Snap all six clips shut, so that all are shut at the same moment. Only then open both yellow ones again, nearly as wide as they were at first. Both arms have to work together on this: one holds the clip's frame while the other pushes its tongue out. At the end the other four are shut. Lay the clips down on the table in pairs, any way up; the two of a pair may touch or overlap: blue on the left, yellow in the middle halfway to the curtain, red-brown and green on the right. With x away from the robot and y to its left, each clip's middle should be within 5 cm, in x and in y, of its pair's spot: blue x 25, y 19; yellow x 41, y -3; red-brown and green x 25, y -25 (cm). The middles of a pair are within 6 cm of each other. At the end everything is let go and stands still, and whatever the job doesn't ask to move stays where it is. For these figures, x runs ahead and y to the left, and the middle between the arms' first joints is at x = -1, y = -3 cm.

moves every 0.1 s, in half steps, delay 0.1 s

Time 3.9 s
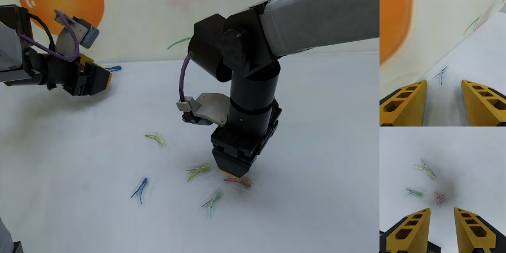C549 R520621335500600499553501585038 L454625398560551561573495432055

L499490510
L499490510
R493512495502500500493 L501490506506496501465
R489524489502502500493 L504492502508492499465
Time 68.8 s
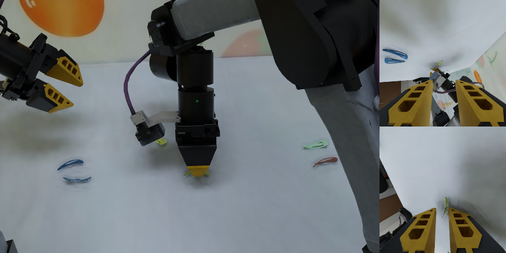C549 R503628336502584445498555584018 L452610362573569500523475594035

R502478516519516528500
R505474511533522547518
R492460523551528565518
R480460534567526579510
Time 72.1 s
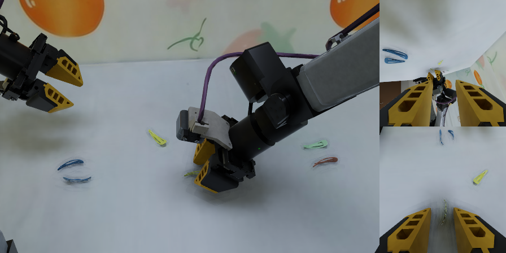C549 R502628335433574496497503600036 L452610362573569500523475594035

R498512536
R500510536
R499510532
R501510530
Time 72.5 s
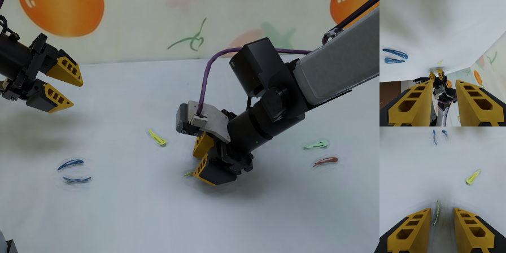C549 R502628340432574498499501600036 L452610362573569500523475594035

R501512526500496496500
R503512524499496494500
R504514514497496494500
R505516506495496494500
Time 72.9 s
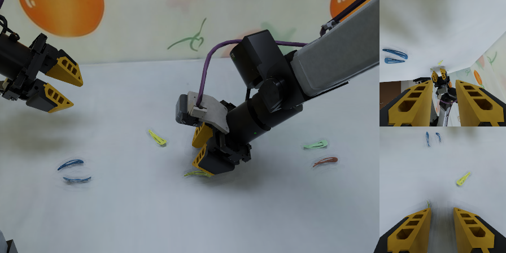C549 R502627344432573501499498600036 L452610362573569500523475594035

R508508497493496495500
R507498493493496493500
R511492487493500495500
R512486483495506494500
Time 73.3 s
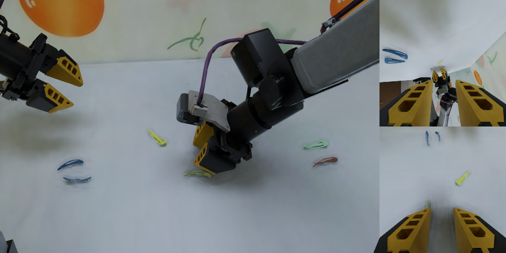C549 R503627343433574499499500600036 L452610362573569500523475594035

R516484478498510496500
R521492470495514494500
R523506467493516493500
R521510474495518492500
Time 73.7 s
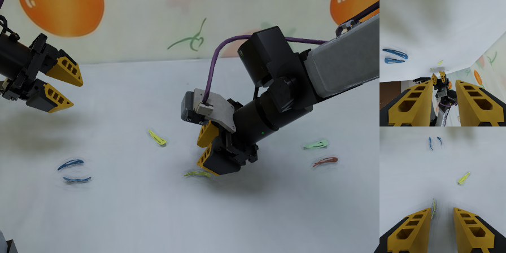C549 R505624339432573502504501600036 L452610362573569500523475594035

R513510489499514494500
R506506501503508494500
R499504508506504495500
R499504508505502493500
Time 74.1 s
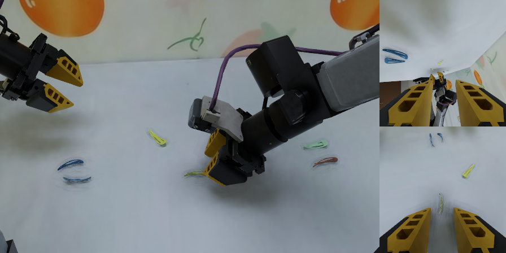C549 R507624337432574503509504600036 L452610362573569500523475594035

R499506506505502493500
R501506506505502493500
R501504506506502495500
R503502506
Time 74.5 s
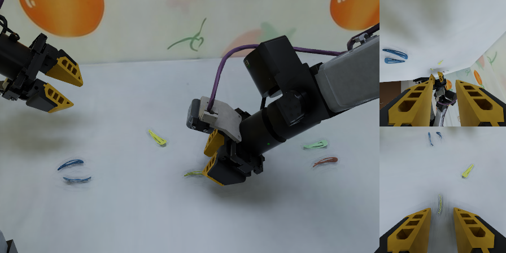C549 R506625337434575505510502599036 L452610362573569500523475594035

R500502502
hold
hold
hold
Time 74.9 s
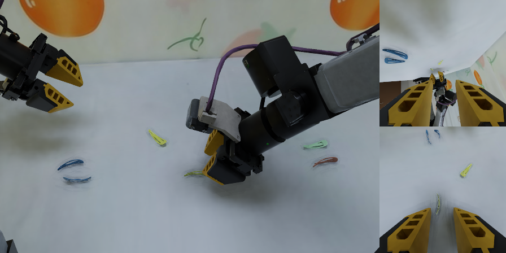C549 R506625338435575506511501599036 L452610362573569500523475594035

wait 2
R494504503498498500509
R491508507498498500509
R485514510498498500505
R483520512
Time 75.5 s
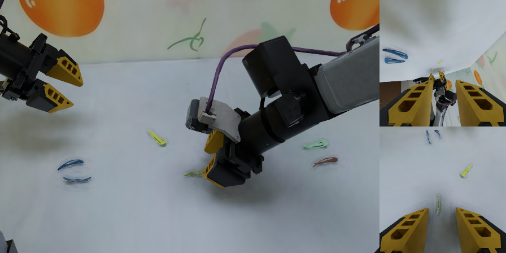C549 R506625338434575506510500599044 L452610362573569500523475594035

R483524514
R484520518
R486516518
R486514518
